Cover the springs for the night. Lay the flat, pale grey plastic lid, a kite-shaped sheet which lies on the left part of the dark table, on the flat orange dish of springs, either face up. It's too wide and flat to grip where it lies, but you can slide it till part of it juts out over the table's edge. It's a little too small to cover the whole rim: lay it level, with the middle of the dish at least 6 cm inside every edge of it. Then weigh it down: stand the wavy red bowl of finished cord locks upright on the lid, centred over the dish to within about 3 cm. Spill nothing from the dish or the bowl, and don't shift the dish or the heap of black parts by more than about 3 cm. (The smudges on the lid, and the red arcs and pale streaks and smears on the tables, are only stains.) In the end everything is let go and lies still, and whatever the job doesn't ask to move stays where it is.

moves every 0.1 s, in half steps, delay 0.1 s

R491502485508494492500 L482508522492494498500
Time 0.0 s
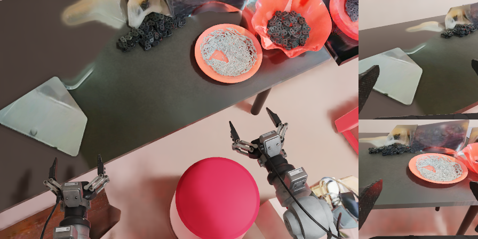C571 R549763346468528591594496534101e604739192 L443763321492528596600501508100e444736159

R483506469518488486500 L462516542483488494500
R474520450522482479490e556458490 L438516573476480490500
R468526440525480474490e560456493 L421520591470474490500
R463526435528478470485 L410516607470472490500
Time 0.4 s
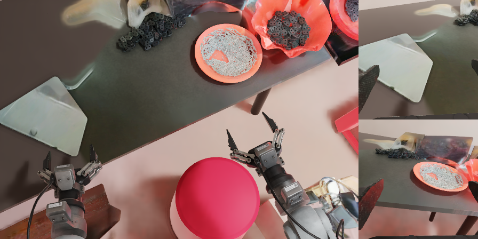C571 R545762340463517591589479540096e609735190 L434770330485545588598497518100e443744172

R466528433530478473490 L409516611468470488500e361512691
R468526434530478473488 L411522611466472489500e299448700
R469528436528478470492 L403532611459472491500e323422712
R469524436528478470488 L395532609456472493500e379420710
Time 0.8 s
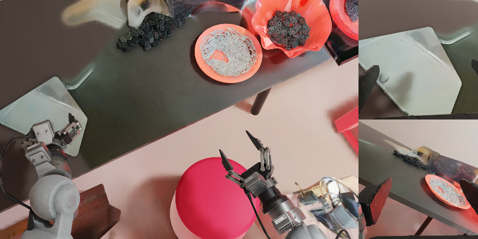C571 R538765327451505587575451545081e615729188 L419776348476565572592493538100e425748205

R471524439530480473492 L394522605462472494500e429420694
R469524438530480473488 L424512577476480498500
R469524438530478473492e524488510 L448512550482486499500
R471520439530478473488e533486517 L479512526490494497500e482462547
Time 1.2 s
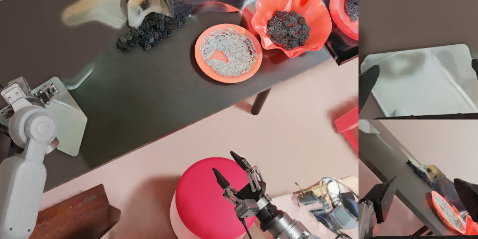C571 R531768315438497579555427540069e617727188 L403780365469581550585499553100e411736237

R469520436530478471492 L489500512e475466518
R467518436530478473488 L496500501
R469518438530478473492e535486524 L500502500
R471518439532478473488e542484530 Le476470504
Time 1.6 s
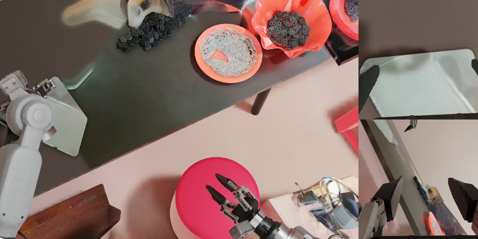C571 R524771302426494567532409527056e622725190 L401781367469582548584500555100e407731242

R467516436532478473492 Le469462506
R468516440530480473488 L494498500
R470512442529480475492
R477506455522484481492 Le476464506
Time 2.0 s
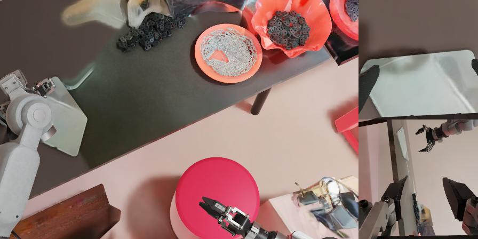C571 R518775290416497554509401508043e627722194 L401781368469582548584500554100e404727242

R482504466516488488500 Le469454506
R490500481508494494500 L494496498
R496498493
R499496498 L501504496
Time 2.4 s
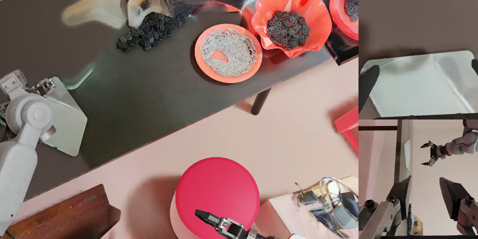C571 R515776285412499548501400499037e629721195 L401781368469582548584500555100e402723243

hold
hold
hold
hold
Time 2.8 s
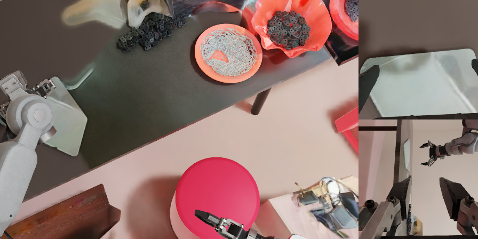C571 R515775284412499547501400499037e629721195 L401781367469582548584500555100e401722243

hold
hold
hold
L491512518
L482526537
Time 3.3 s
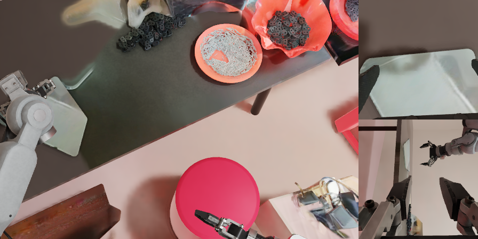C571 R515775284412499547501400499037e629721195 L401782368469582548584500554100e401722244

L469544554
L461552564e519480563
L464556551e515478555
L467554533
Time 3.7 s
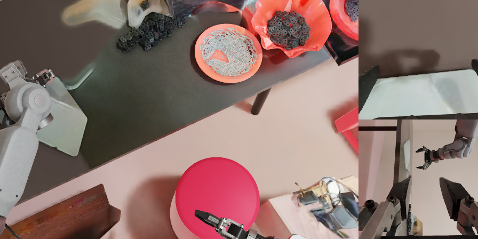C571 R515775284412499547501400499037e629721195 L397789379470582549584499554100e404721252

L482552512
L492548500
L504526476498494499500
L515514452498488499500e487502478
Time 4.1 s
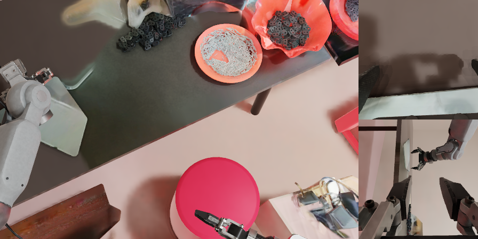C571 R515775284412499547501400499037e629721195 L394798382469582548583500555100e406721255

L528504441500486500500e484504467
L531500438499488502500
R477514509 L540506434498488499500
R454528517500504500500 L540508434499486498500
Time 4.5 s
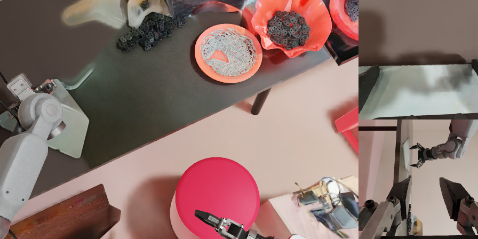C571 R514776285412499547501400499037e628722195 L398798371463582544577500564100e404722250

R424544530502510501500 L542508434499486498500
R405556533500512500500 L542508434498488499500
R390560540499510502500 L546508435498488499500
R389560545499510502500 L546508435499486498500
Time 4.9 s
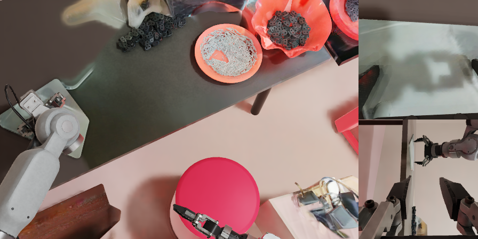C571 R499784290415499553501400499037e616734196 L405798359459582540570500572100e404725244

R396548551499506502500 L548508436499486498500
R404536551500504500500e440564563 L547508438498486499500
R430522546e471546565 L542508449498488499500
R445514529 L537508460499492498500
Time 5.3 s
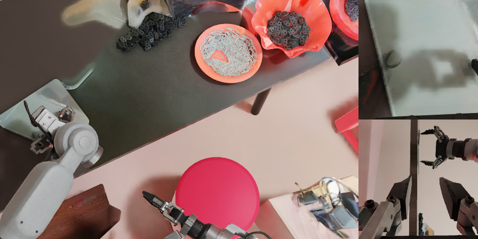C571 R480793300418498557501400499037e601748203 L412798347454582536561500579100e405728241

R471508515 L520498478
R490502508e508508525 L506488491
R499504502e515502521 L499488498
R499504498 L496492501
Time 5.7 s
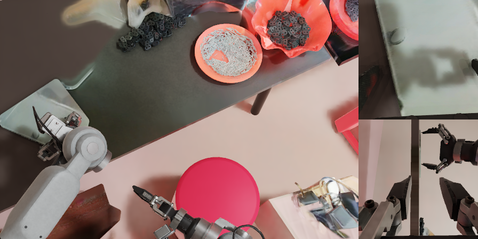C571 R475794303418498557501400499037e599751209 L416797343455582534560500580100e406729240

hold
hold
hold
hold
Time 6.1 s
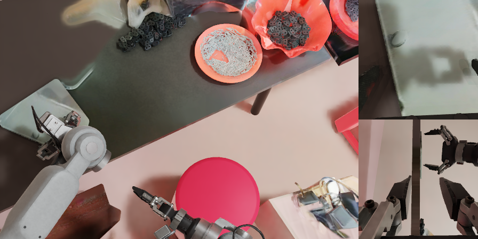C571 R474794302418499557501400499037e600751210 L416796343455582534560500580100e405729240

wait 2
L487490519500506500500
L475478539500512500500
L453472568502516501500
L445476585502520501500
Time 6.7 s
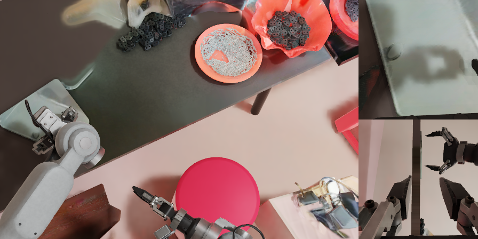C571 R474794303418499557501400498037e600751210 L413794348457583537565500576100e404727241

L436488587499520502500
L434498586499520502500
L437504585499520502500
L437508583499520502500
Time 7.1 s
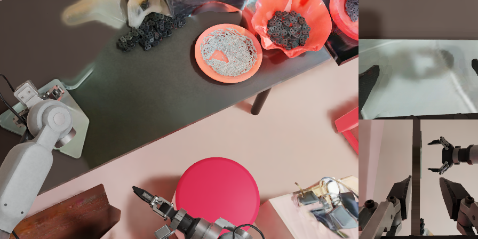C571 R474794303418499557501400498037e600751210 L403792366464582544577500564100e403722247

L447518567500516500500
L456530549499512502500
L476542523498506501500
L491544504
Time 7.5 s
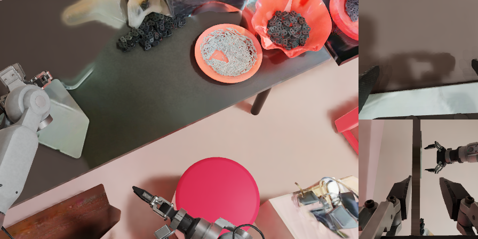C571 R474794303418499557501400498037e600751210 L394795379469582548584499555100e404719253

L508528475500494500500
L521514452500488500500e488504474
L537508437498488499500e486506467
L542508432498488499500
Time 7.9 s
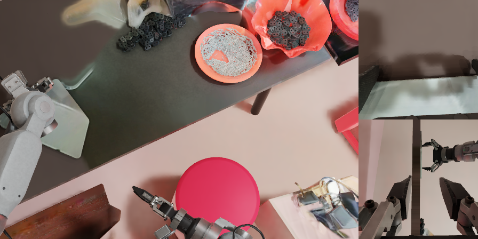C571 R474794303418499557501400498037e600751210 L395799374466582546580500560100e404720251

L549508430498486499500
L551508431499486498500
L554508434499486498500
L552508435501486498500
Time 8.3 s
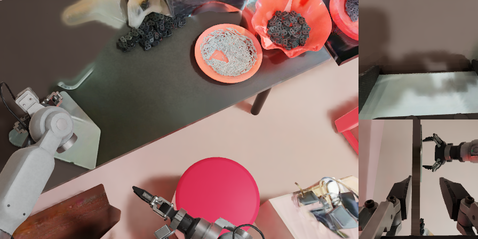C571 R474794303418499557501400498037e600751210 L402799361460582541572500569101e403723245

L556508436501486498500
L556508436498486499500
L551508447499490498500
L546508458499492498500
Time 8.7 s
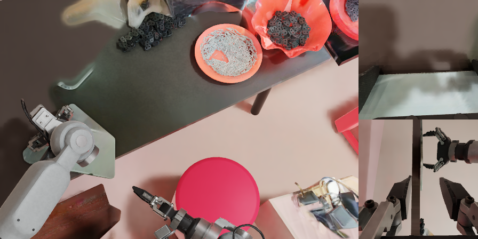C571 R474794303418499557501400498037e600751210 L411799349456582537564500577101e403726241

L523498477
L512488495
L502488501
L499492502
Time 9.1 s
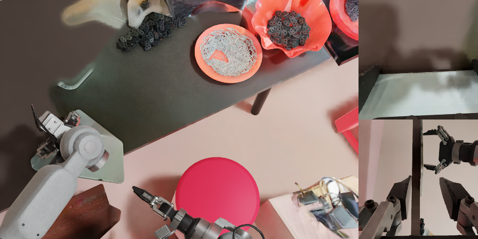C571 R474794303418499557501400498037e600751210 L415798345455582535562500579101e404727241

hold
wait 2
R482500514 L500470500
R464502528500504500500 L498442499
R451500537 L485402494
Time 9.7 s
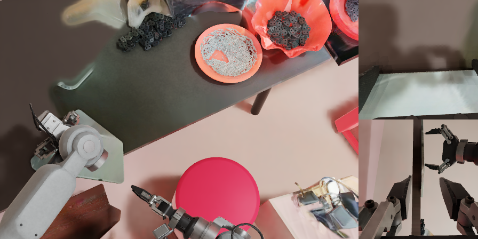C571 R472794304418498557501400498037e598752212 L415795344455583534562501579101e402725240

R450504534500504500500e473524549 L473382483
R458506533500504500500e484520554 L466376479
R461506523500502500500 L464380480
R478506513498502499463 L473410483
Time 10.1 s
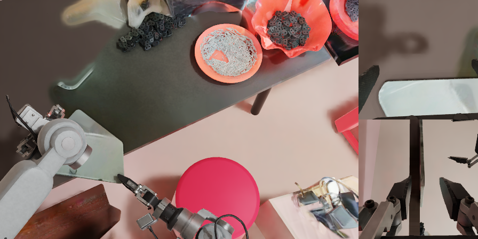C571 R463794311420498560501400498037e592756219 L410773340456583534561500579101e393710240

R488502505498500499463e507504529 L480434489
R498504501501500498474e516502527 L491470494
R498502499502498499493 L496490499
hold
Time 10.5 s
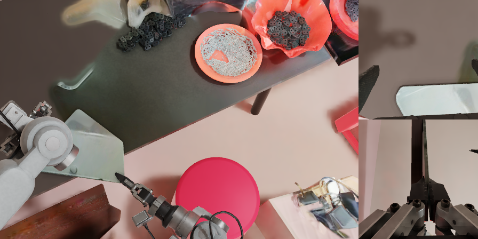C571 R461795313421498561501400499005e592758223 L406762338455582535562500579101e388697238

hold
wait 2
R506474502
R513448505
R544428530502508501496
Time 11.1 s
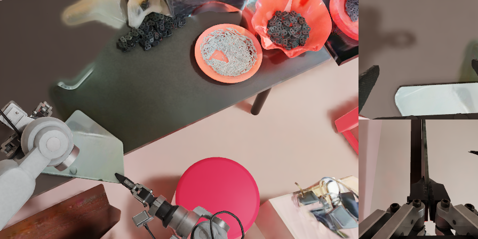C571 R462793313420499560500400499005e594757223 L406762338455582535562500579101e388697238

R573428554502514501496e560480507
R595436570502516501496e567478513
R597440571502514501496
R602450576501516502496
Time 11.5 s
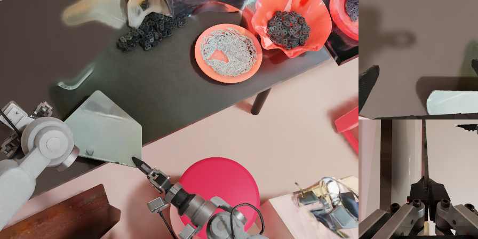C571 R476782323425499567500400499005e604753224 L406763338455582535562500579101e388697238

R606462575502518501496
R610476578502518501496
R610482578502518501496
R612490579502518499496
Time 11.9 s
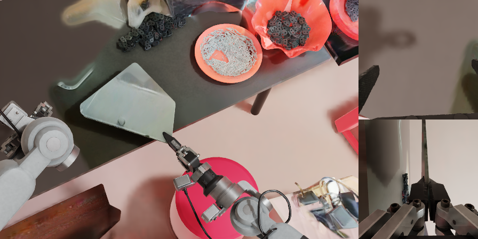C571 R497776338434499575501400499005e613749224 L406763338455582535562500579101e388697238

R612494577500518500496
R612498577500518500496
R614504579501518498496
R605504573501516498496
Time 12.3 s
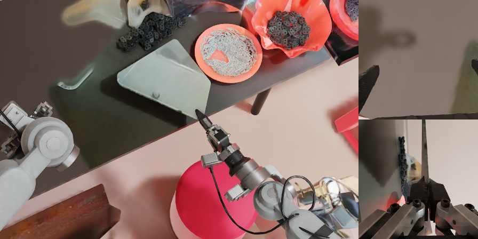C571 R519775353443499582501400499005e618747225 L406763338455582535562500579101e388697238

R598502569502516499496
R573498552502512499496
R554500537501508498496
R528500520
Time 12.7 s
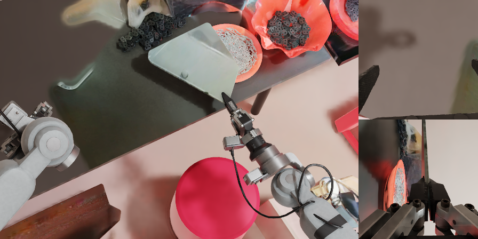C571 R535776365451499587500400499005e620745227 L406763338455582535562500579101e388697238

R512500509
R503498503
R503498503
R503498503
R503498503
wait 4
R521512507
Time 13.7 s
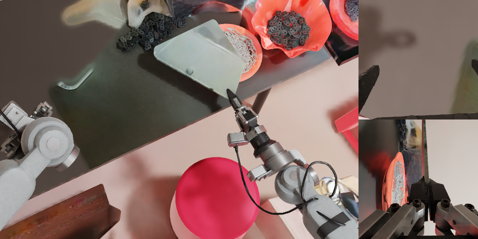C571 R538775366452499588500400499005e621745228 L406763338455582535562500579101e388697238

R542522515
R568536526
R575540530
R570542526
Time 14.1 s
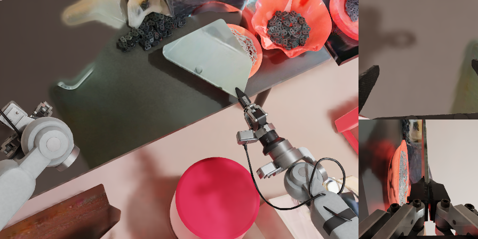C571 R546780369451498587501400499005e622744230 L406763338455582535562500579101e388697238

R558540521
R536534513
R522528510
R507514504500502500540
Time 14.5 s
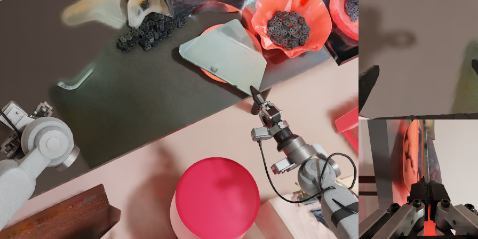C571 R556787373452499588500400499005e623744233 L406763338455582535562500579101e388697238

R500508500499500502540
R497506497499500502533
R499506498500500500514
R497506497
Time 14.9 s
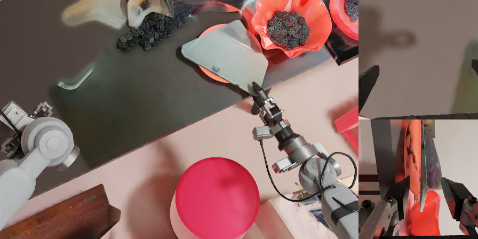C571 R557787374452498588500400498042e623744234 L406763338455582535562500579101e388697238

R497506497
R497504497
hold
hold
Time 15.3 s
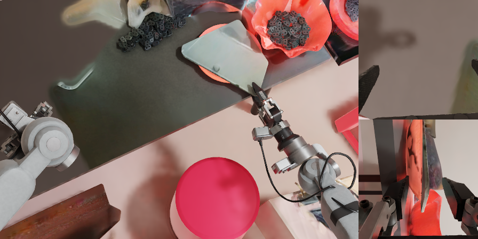C571 R556788374452498588500400498044e623744233 L406763338455582535562500579101e388697238

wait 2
R518500480
R537500462
R560496445497500497500
R568488439495502497500
R563458465480504489500
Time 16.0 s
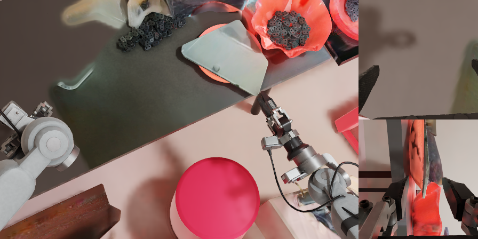C571 R564788366453500588500400500044e628738228 L406763338455582535562500579101e388697238

R553432493465506483500
R540410527466504481500
R531426541464504480500
R536446553464506478500
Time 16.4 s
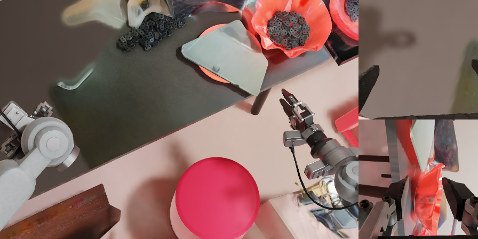C571 R577780366459529587489404526044e641723225 L406763338455582535562500579101e388697238

R538452561464504478500
R541458566464506478496
R545454572464506478500
R544460569462506478495
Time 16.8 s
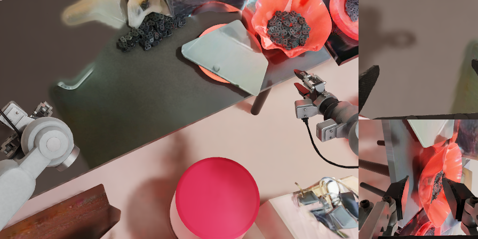C571 R585774377470558575477419553042e648713242 L406763338455582535562500579101e388697238

R552464571462508478500
R545480574468508481500
R538498578472508482500
R514520557484504492500
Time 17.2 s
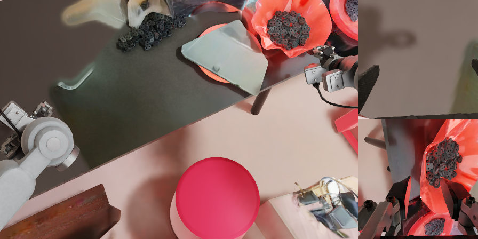C571 R594771389484580558469441574039e646710264 L406763338455582535562500579101e388697238

R498526539
R503526513
R501510502
hold
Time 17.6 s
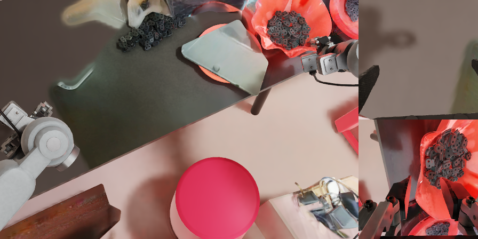C571 R595775395486583554469445577039e640715273 L406763338455582535562500579101e388697238

R501496502
hold
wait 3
R497516510
R494534521
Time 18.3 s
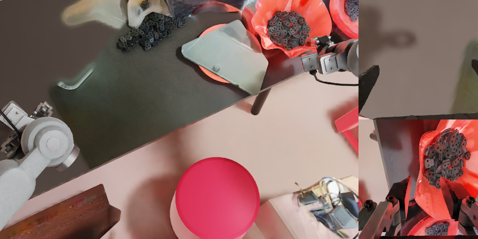C571 R595775396486583554468444577039e640715274 L406763338455582535562500579101e388697238

R487548526
R489550526
R492542523
R493536519
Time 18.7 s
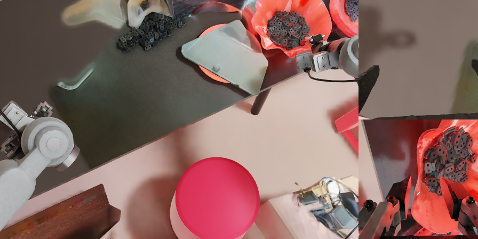C571 R594783401486583554468444577038e635719277 L406763338455582535562500579101e388697238

R495522511500502500462
R497510505500502500462
R498504501500500500473
R498502499500500500492
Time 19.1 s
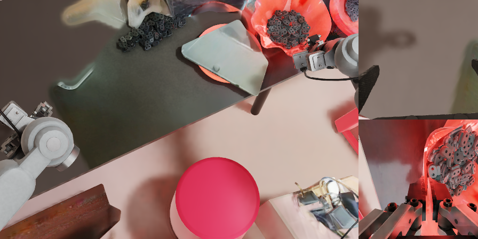C571 R593787403487583555469444577006e633721279 L406763338455582535562500579101e388697238

R497506497
R497506497
R497506495
R499504496
R499504496
R499504498
R499504498
R499504498
R499504498
R499504498
R499504498
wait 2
R497474497
R493446494
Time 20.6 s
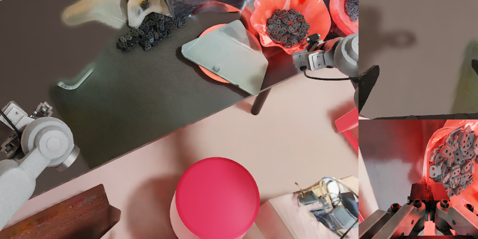C571 R593786403487583555469444577005e633721279 L406763338455582535562500579101e388697238

R460426486
R432416484
R400422478508496502497
R391436474508496502497
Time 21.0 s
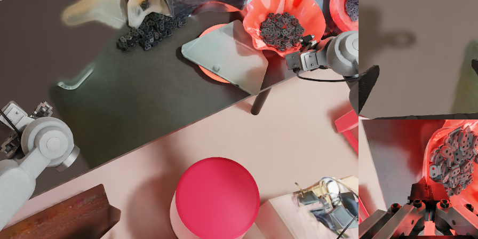C571 R584778397488585552469447579004e633721279 L406763338455582535562500579101e388697238

R383460465505498503497
R381472465505498503497
R387476466506498502497
R391478467506498502497e473510524
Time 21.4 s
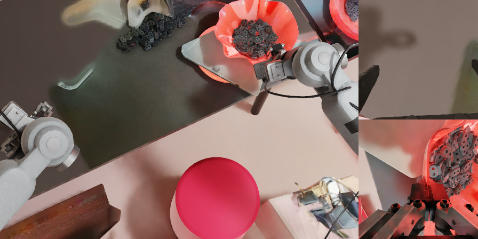C571 R563775388488585552469447579004e629724281 L406763338455582535562500579101e388697238

R415476478508498502497e482502522
R439476488508498502497
R470478503506498502497
R489478510
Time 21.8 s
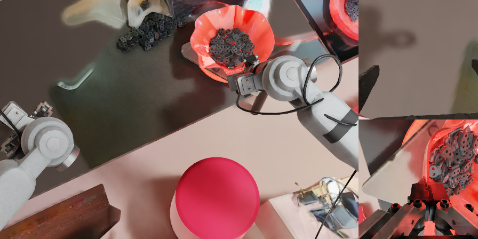C571 R548775381487584552469447579004e625727284 L406763338455582535562500579101e388697238

R502478515
R502480515
R502480515
R502478515
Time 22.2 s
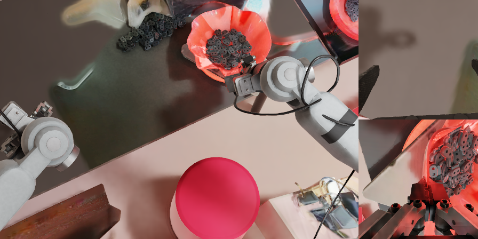C571 R547775381486584552468447578004e624727285 L406763338455582535562500579101e388697238

R503482513
R502488509
R501494504
R499496502
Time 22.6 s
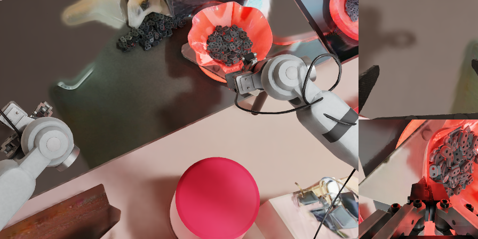C571 R547773382486583553469445577004e624726285 L406763338455582535562500579101e388697238

hold
hold
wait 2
R506522500505502503497
R510542501511502507497
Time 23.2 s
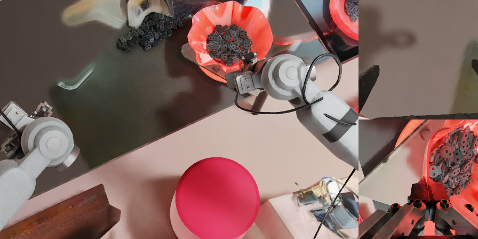C571 R547772383485582555469443576004e625727284 L406763338455582535562500579101e388697238

R511552490505500503497
R503542488
R501520496499500502533
R501514496498500501533e490518489
